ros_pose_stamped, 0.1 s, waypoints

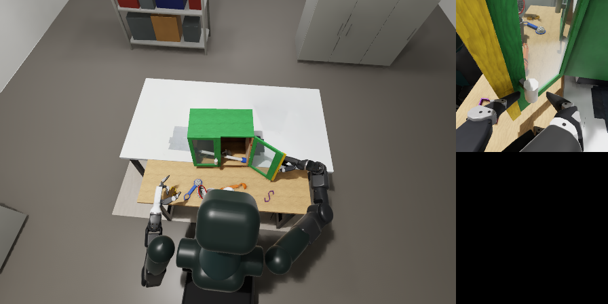R 485 -245 150, -24 81 -53, 96 27 -2, 35, tips 21 68 204, 17 122 202, 3 69 135, -20 76 137, -43 84 138. L 320 265 171, 55 -79 27, 71 61 34, 88, tips 2 61 186, 7 169 176, 20 97 133, 42 104 129, 65 111 125. Camera -82 -16 1277, 49 2 -87, 9 -100 2
right_pose: {position: {x: 0.4847, y: -0.2453, z: 0.1505}, orientation: {x: -0.532, y: -0.696, z: -0.284, w: 0.390}}
right_gripper: {position: 0.0349}
right_thumb: {thumb_x: 0.0211, thumb_y: 0.0682, thumb_z: 0.2040}
right_index: {index_x: 0.0170, index_y: 0.1219, index_z: 0.2024}
right_middle: {middle_x: 0.0034, middle_y: 0.0687, middle_z: 0.1347}
right_ring: {ring_x: -0.0202, ring_y: 0.0764, ring_z: 0.1368}
right_little: {little_x: -0.0431, little_y: 0.0844, little_z: 0.1380}
left_pose: {position: {x: 0.3196, y: 0.2649, z: 0.1707}, orientation: {x: 0.372, y: 0.478, z: -0.235, w: 0.761}}
left_gripper: {position: 0.0880}
left_thumb: {thumb_x: 0.0023, thumb_y: 0.0605, thumb_z: 0.1860}
left_index: {index_x: 0.0065, index_y: 0.1690, index_z: 0.1765}
left_middle: {middle_x: 0.0196, middle_y: 0.0969, middle_z: 0.1326}
left_ring: {ring_x: 0.0419, ring_y: 0.1038, ring_z: 0.1290}
left_little: {little_x: 0.0646, little_y: 0.1108, little_z: 0.1253}

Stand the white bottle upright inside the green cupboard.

right_pose: {position: {x: 0.4936, y: -0.2714, z: 0.1699}, orientation: {x: -0.528, y: -0.699, z: -0.290, w: 0.385}}
right_gripper: {position: 0.0422}
right_thumb: {thumb_x: 0.0211, thumb_y: 0.0688, thumb_z: 0.2039}
right_index: {index_x: 0.0170, index_y: 0.1217, index_z: 0.2024}
